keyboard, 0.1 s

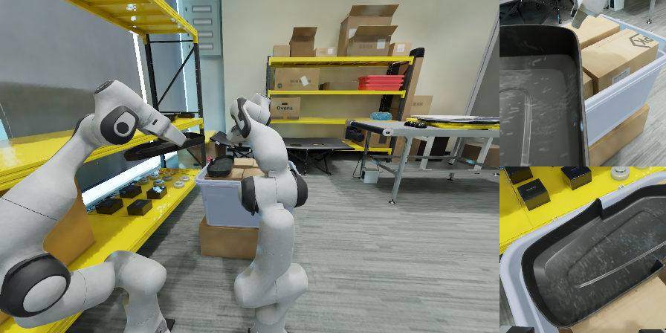R -67 228 1037, -46 85 23, 58 10 81, 49. L -281 160 758, 44 68 59, 76 7 -65, 14. Camera 943, 0 32 95, 100 0 0

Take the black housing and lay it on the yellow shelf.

R> a7 f5 w4 e6 L> a24 r13 w5 q5 x14
